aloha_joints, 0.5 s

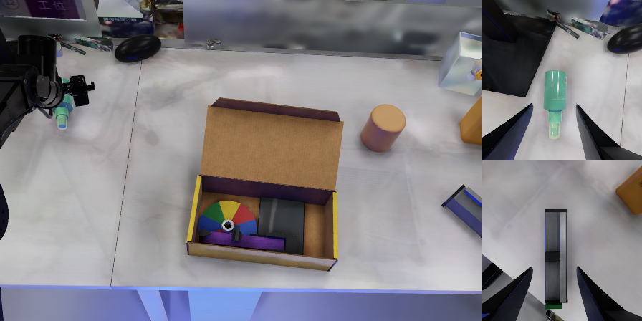R joints -45 130 116 -73 -26 -88, 374 -562 83, 30 29 -91, 69 -72 1, 66. L joints 4 132 112 -33 -7 -10, 587 365 63, 55 16 -82, 28 -96 0, 67. Camera -4 -1 857, 51 -3 -86, 6 -100 7
[0.072, 2.304, 1.951, -0.568, -0.116, -0.182, 0.76, -0.785, 2.265, 2.016, -1.279, -0.459, -1.538, 0.75]

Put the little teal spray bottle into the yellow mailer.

[0.077, 2.309, 1.958, -0.548, -0.108, -0.174, 0.77, -0.785, 2.265, 2.016, -1.279, -0.459, -1.538, 0.75]
